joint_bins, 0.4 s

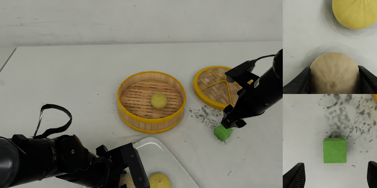R joints 13 94 -61 6 47 -23, 332 -196 99, 21 14 -97, 55 -83 1, 61. L joints -38 88 -32 -42 22 73, 193 88 35, 13 -41 -90, -95 -30 0, 43. Camera 14 47 526, 69 -1 -72, -2 -100 -1

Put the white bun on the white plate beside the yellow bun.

128 128 128 128 128 128 151 128 128 129 127 128 129 99
